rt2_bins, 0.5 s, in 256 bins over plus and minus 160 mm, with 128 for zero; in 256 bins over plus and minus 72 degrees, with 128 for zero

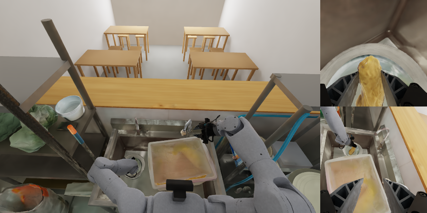R 373 -112 754, 37 58 -73, 93 -18 32, 33. L 403 389 177, 43 35 -83, 78 -61 15, 34. Camera -112 74 1457, 70 3 -71, 4 -100 0

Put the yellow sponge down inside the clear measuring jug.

0 128 128 128 128 128 128 150 128 128 128 128 128 128 255
